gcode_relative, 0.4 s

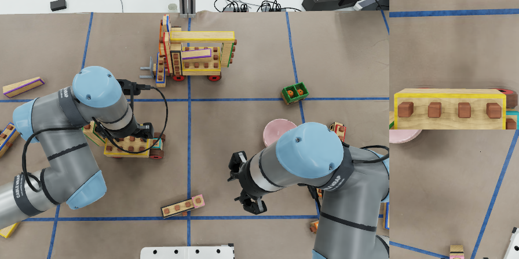R 265 -126 168, -6 20 -98, -96 -27 0, 46. L 424 159 96, 0 1 -100, -4 -100 -1, 78. Camera 186 -21 805, 35 -1 -94, -2 -100 0

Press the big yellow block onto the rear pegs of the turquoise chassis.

T1 G91 G1 X0.0 Y0.0 Z0.0 A0.0 B0.0 C0.0 S45.7
T2 G91 G1 X1.0 Y-1.3 Z2.4 A0.1 B0.3 C-0.1 S87.8
